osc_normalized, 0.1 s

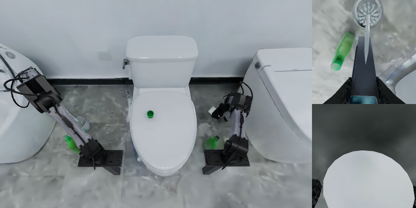R 451 -462 26, 18 21 -96, -71 70 2, 93. L 311 621 393, -8 -7 -99, 67 -74 0, 26. Camera -195 38 1228, 52 0 -85, 0 -100 0

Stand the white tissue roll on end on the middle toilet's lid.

[0.000, 0.000, 0.000, 0.000, 0.000, 0.000, -0.99, 0.000, 0.000, 0.000, 0.000, 0.000, 0.000, 1.00]
